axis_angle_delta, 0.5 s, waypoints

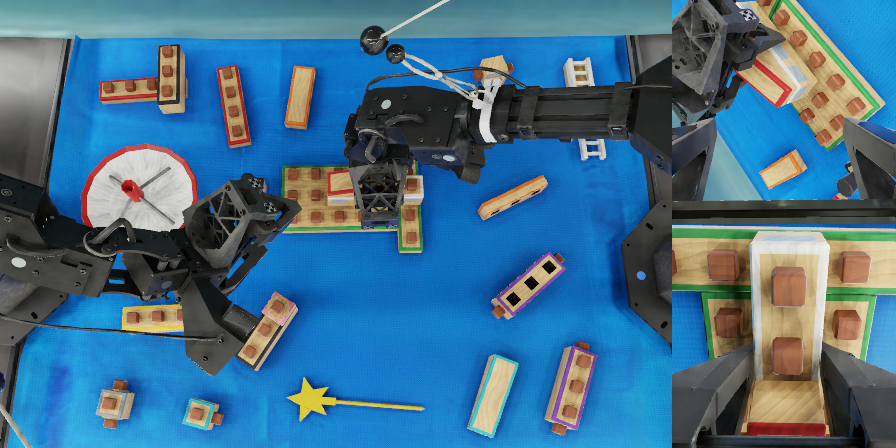R 111 -39 40, 1 -4 -100, -100 -4 -1, 31. L 8 76 170, 32 -63 -71, -44 56 -70, 70. Camera -174 -5 791, 30 2 -95, 2 -100 -2

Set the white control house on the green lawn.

right position: 0.0 -0.6 -1.2; rotation: -1.00 -0.01 0.04 4.6; gripper: 0.0
left position: 0.0 0.0 0.0; rotation: -0.69 0.65 -0.32 0.2
